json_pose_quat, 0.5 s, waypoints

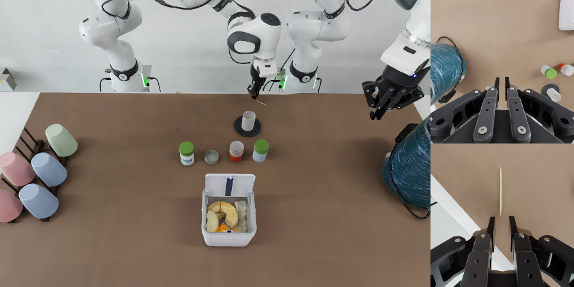R 172 171 34, -2 -1 -100, 82 -57 -1, 18. L 588 383 375, 4 0 -100, -14 -99 -1, 12. Camera 1058 -30 889, -59 3 -81, 1 100 2
{"right": {"position": [0.172, 0.171, 0.034], "rotation": [0.001, -0.886, -0.464, 0.009], "gripper": 0.018}, "left": {"position": [0.588, 0.383, 0.375], "rotation": [0.002, -0.997, 0.070, -0.019], "gripper": 0.012}}

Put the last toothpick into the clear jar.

{"right": {"position": [0.175, 0.177, 0.021], "rotation": [-0.001, -0.887, -0.462, 0.000]}, "left": {"position": [0.590, 0.382, 0.374], "rotation": [0.004, -0.997, 0.071, -0.015]}}
